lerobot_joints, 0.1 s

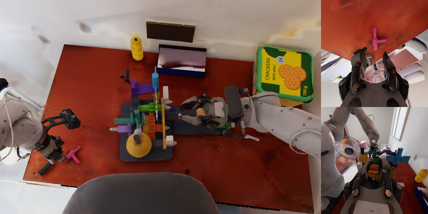R joints 42 -45 -64 -98 -27 -44 -69, 388 -84 262, -6 98 19, 100 6 0, 25. L joints -68 -62 91 -114 -32 -27 -34, 317 304 60, -11 -11 -99, -71 -68 16, 41. Camera 167 -24 852, 37 0 -93, 0 -100 0
{"right_j1.pos": 42.1, "right_j2.pos": -44.9, "right_j3.pos": -64.1, "right_j4.pos": -98.0, "right_j5.pos": -27.2, "right_j6.pos": -43.9, "right_j7.pos": -69.0, "right_grip.pos": 20, "left_j1.pos": -68.0, "left_j2.pos": -62.0, "left_j3.pos": 91.2, "left_j4.pos": -113.8, "left_j5.pos": -31.7, "left_j6.pos": -27.1, "left_j7.pos": -34.4, "left_grip.pos": 34}

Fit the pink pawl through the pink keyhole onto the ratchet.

{"right_j1.pos": 42.1, "right_j2.pos": -44.9, "right_j3.pos": -64.1, "right_j4.pos": -98.0, "right_j5.pos": -27.2, "right_j6.pos": -43.9, "right_j7.pos": -69.0, "right_grip.pos": 21, "left_j1.pos": -66.8, "left_j2.pos": -61.8, "left_j3.pos": 91.2, "left_j4.pos": -113.9, "left_j5.pos": -30.9, "left_j6.pos": -26.3, "left_j7.pos": -33.6, "left_grip.pos": 35}
